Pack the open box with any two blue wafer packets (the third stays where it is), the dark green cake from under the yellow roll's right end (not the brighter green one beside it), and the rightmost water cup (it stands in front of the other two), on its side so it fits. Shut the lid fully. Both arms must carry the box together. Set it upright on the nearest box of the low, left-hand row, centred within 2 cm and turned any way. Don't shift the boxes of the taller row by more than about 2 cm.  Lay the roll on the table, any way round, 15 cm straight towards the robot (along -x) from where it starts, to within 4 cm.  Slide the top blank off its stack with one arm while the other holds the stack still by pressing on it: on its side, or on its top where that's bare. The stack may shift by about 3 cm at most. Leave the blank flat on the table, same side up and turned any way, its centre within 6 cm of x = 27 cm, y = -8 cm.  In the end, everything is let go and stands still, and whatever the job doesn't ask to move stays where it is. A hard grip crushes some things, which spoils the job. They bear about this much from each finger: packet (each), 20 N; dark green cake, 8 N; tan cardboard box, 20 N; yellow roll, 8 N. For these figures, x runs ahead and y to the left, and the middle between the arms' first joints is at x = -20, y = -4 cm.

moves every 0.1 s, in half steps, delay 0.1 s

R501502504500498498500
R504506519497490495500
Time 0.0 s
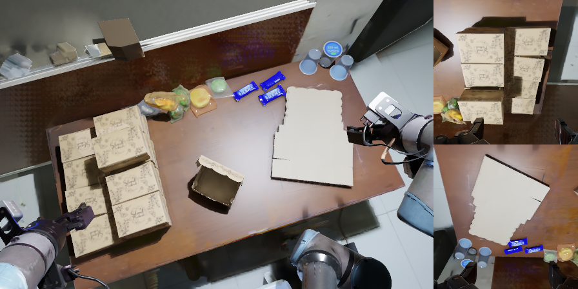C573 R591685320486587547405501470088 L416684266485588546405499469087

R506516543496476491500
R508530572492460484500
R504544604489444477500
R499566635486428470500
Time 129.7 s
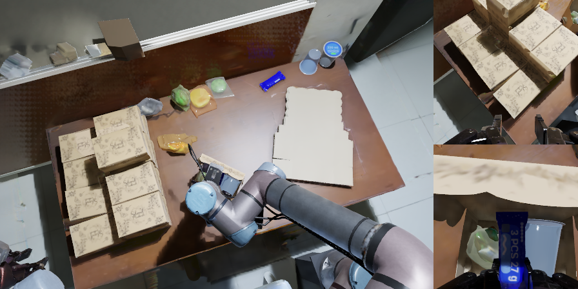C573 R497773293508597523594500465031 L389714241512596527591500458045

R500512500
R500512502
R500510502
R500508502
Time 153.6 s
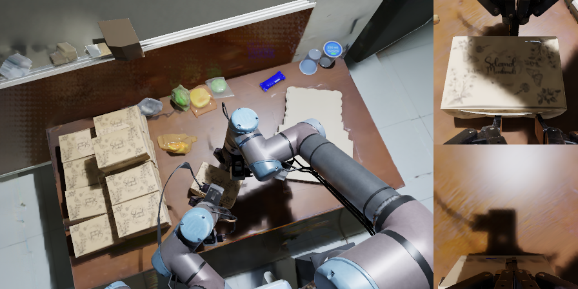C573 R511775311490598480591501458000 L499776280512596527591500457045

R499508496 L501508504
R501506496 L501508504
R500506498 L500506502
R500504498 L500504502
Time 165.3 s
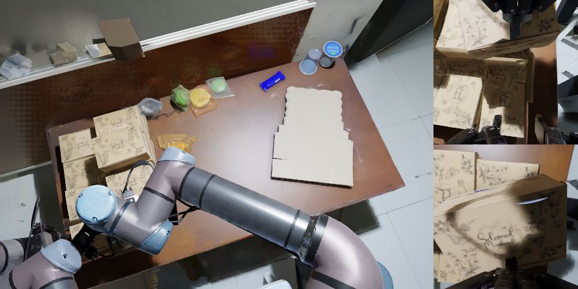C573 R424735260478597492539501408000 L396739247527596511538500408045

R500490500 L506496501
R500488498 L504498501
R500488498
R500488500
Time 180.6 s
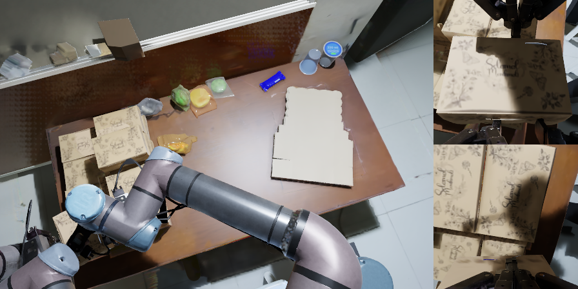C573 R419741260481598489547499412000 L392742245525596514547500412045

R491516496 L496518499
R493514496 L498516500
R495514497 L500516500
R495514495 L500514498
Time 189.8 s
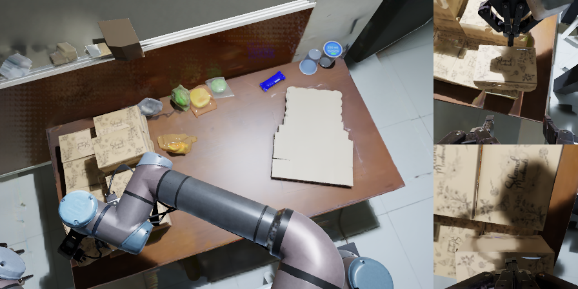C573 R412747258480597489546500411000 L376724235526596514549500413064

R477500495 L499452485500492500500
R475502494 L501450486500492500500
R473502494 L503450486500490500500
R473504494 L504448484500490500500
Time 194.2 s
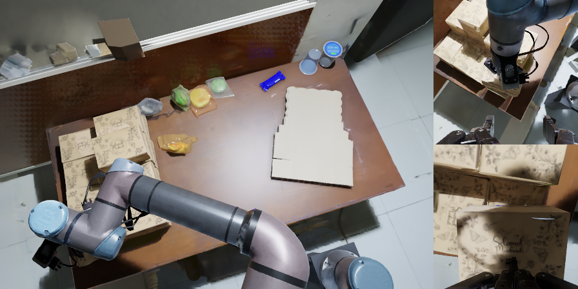C573 R397749253480597490546500411000 L381681224521596521572500430064

L503490497
L501488494
L501490494
L501492496
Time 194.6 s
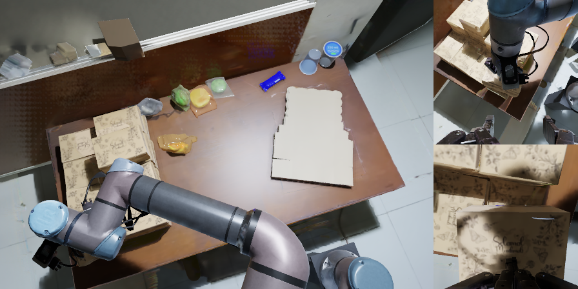C573 R397749253480597490546500411000 L381680224520596521573499431064

L501494496
L500496498
L500496498
L500496498
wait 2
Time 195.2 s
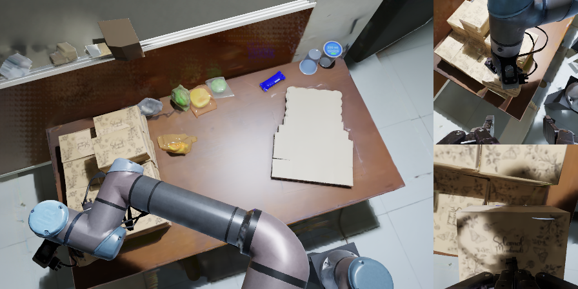C573 R397749253480597490546500411000 L382680223520596521573500431064

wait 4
R500502500
R500504500
R500506500
R500508500
R500510500
R500512498
R500514498
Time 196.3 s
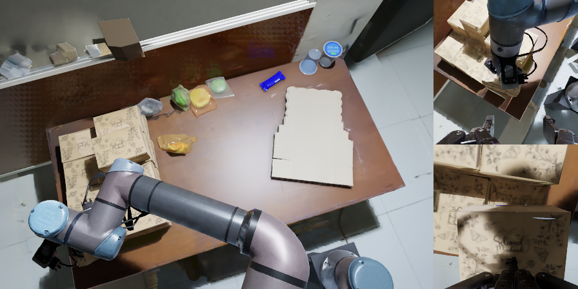C573 R396749253480597490546500411000 L382679223520596521573500431064

R500514498
R500514498
R502516499
R502516499
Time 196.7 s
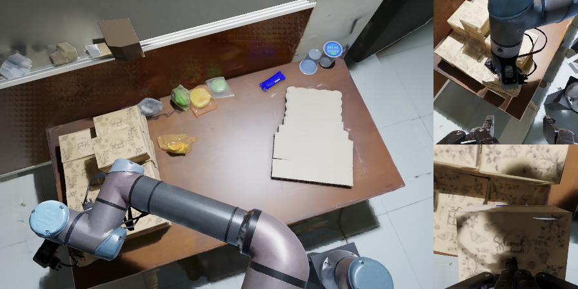C573 R396750253480597490546500411000 L382679223520596521573500431064

R502516499
R502516499
R500514498
R500514498
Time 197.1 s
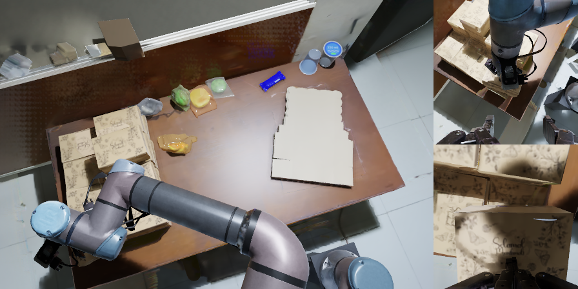C573 R396751253480597490546500411000 L382679223520596521573500431064

R500514498
R500516498
R502516499
R502514499
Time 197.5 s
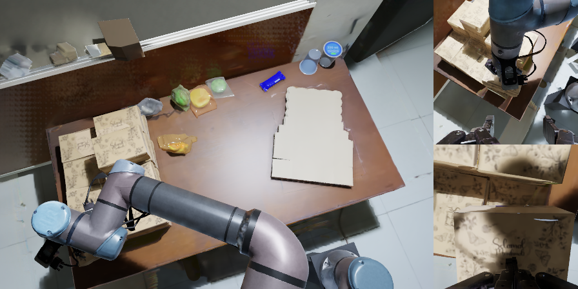C573 R396752253479597490546500411000 L382679223520596521573500431064

R502512499
R502510499
R500510498
R500508498
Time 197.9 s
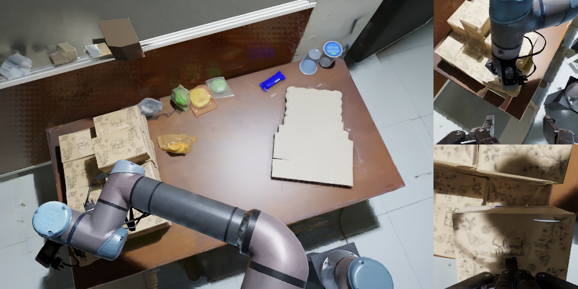C573 R396753253480597490546500411000 L382679223520596521573500431064

R500508498
R500500500
hold
R500498500
R502496500
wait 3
R515462506500504500500
R528426511498508500500
R555398521498516500500
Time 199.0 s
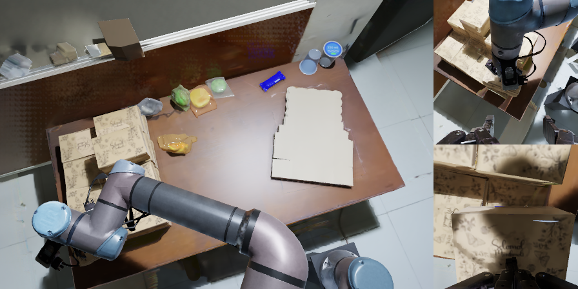C573 R397752253480597489545500411000 L382679223520596521573500431064

R577380530496522499500
R598378537494528499500
R613380543492532498500
R624382548493536496500
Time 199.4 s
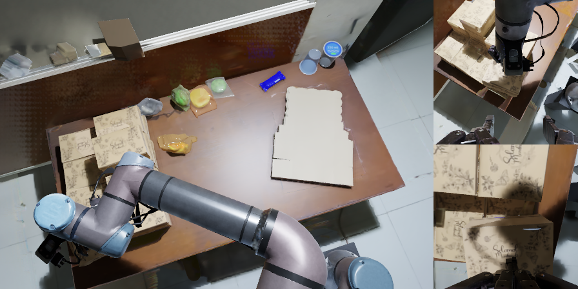C573 R405739256480597490538498407000 L382679223520596521573500431064

R630386549493536496500
R632386550493538496500
R634388550493538496500
R602414536495528497500
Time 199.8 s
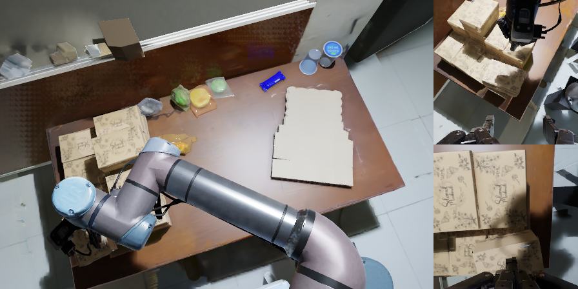C573 R420726262480597490524495403000 L382679223520596521573500431064

R570440525496520499500
R540464514498512500500
R521480507498506500500
R512488503
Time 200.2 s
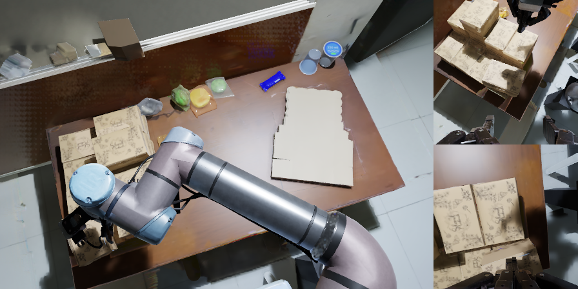C573 R430718266480597490514493401000 L382679223520596521573500431064

R506492501
R504494501
hold
hold
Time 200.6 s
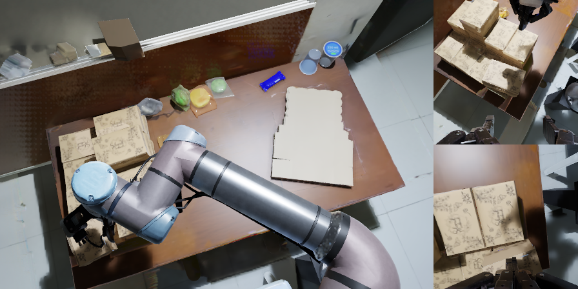C573 R431717266480597489513492401000 L382679223520596521573500431064

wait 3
R499502504
R506506518500508500500
R519510541497518497500
R535518570495530497500
R557524600491544494500
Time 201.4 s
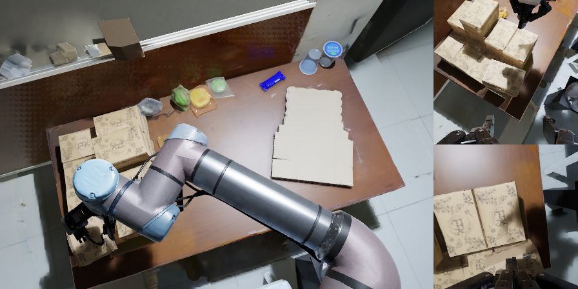C573 R432717268480597490510492401000 L382679223520596521573500431064

R577530627488556491500
R598538652486570489500
R622544672482582488500
R645550688481594485500
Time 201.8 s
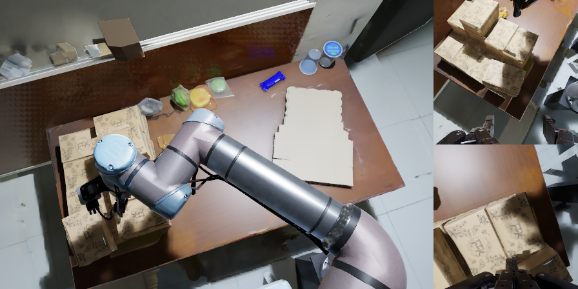C573 R440720282481598490488487402000 L382679223520596521573500431064

R671556698477606484500
R638544654482584488500
R658548656480592487500
R681552658478600487500
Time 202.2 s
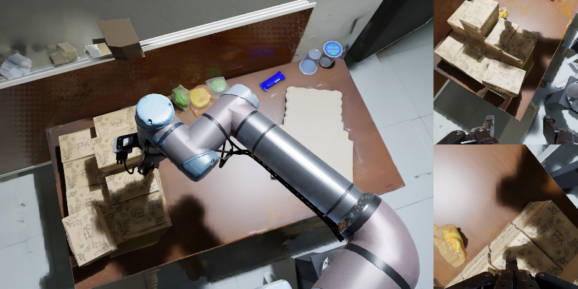C573 R457726305482598489451481415000 L382679223520596521573500431064

R715560670475616486500
R678548632478594489500
R701554632476604488500
R725558625472614487500
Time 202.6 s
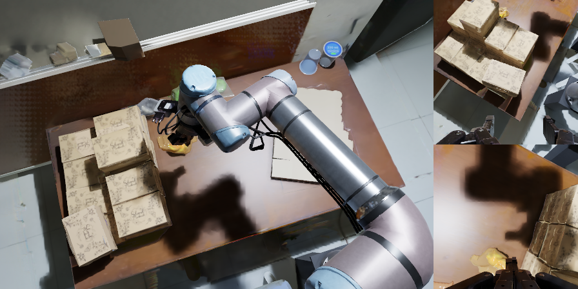C573 R480732323483598487419479445000 L382679223520596521573500431064

R683546596478592489500
R714552594474606488500
R737558585470618487500
R694548564476596488500
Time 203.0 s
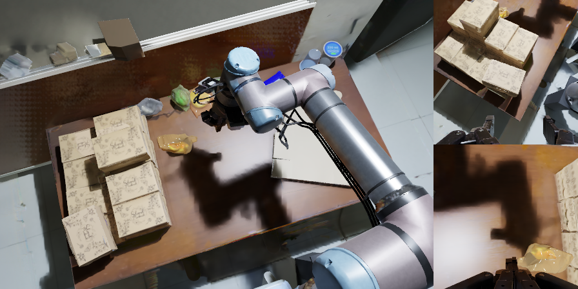C573 R504738337482597485403479485000 L382679223520596521573500431064

R723554557472612489500
R742560545468624488500
R696548530474600490500
R720554519469614491500
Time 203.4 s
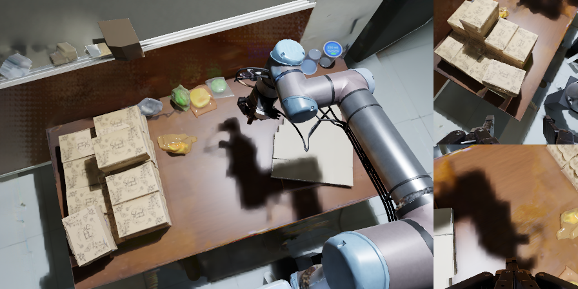C573 R531744345479596483407485533000 L382679223520596521573500431064

R734558502465624490500
R756564484459642490500
R706552481467614492500
R708554465463620493500
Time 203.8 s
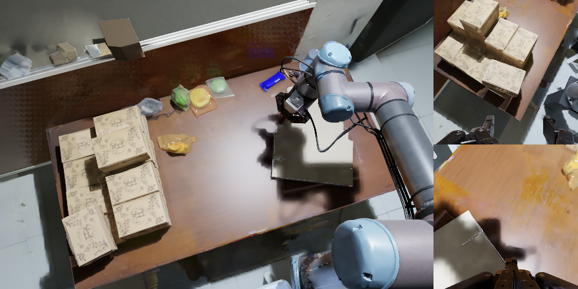C573 R558751346474595482434496575000 L382679223520596521573500431064

R705556448460626495500
R713560431456638496500
R716564413451648497500
R704564400449650498500
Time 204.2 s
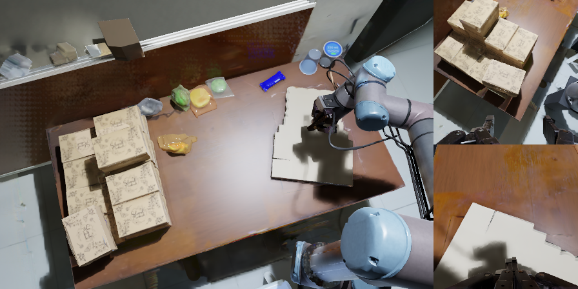C573 R584757341467593482481512597000 L382679223520596521573500431064

R686562390449648500500
R665558385448644502500
R645556382450638505500
R622552383451632507500
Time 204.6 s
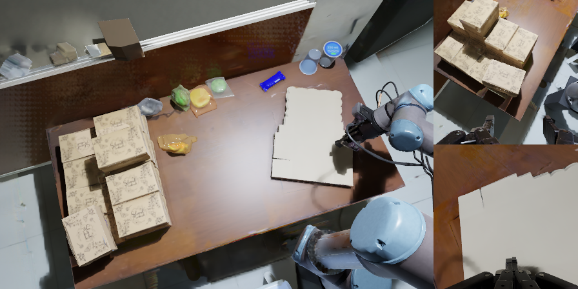C573 R607765329457589487540532586000 L382679223520596521573500431064

R602548388453624509500
R584544395456616510500
R568540403460606511500
R554536412462596512500
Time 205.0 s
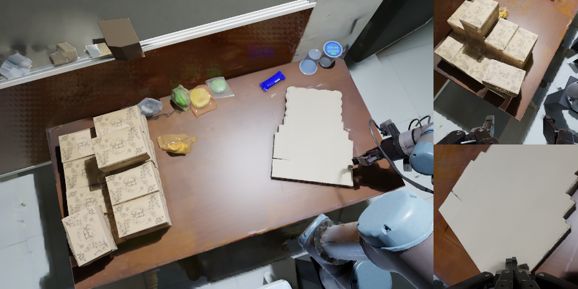C573 R621770315449586495575547546000 L382679223520596521573500431064

R543532424467586511500
R532526434471574512500
R523522446477562509500
R516518459482548508500
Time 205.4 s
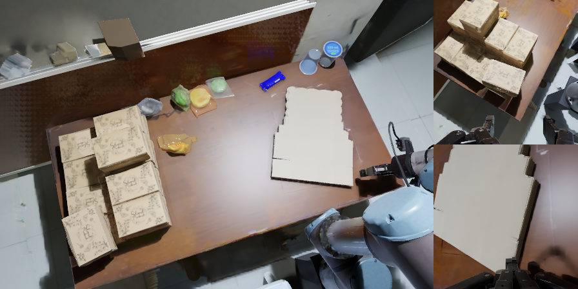C573 R627774306445583502583555509000 L382679223520596521573500431064

R511512470486534505500
R507508481491522504500
R503506488495512503500
R499504494498506501500
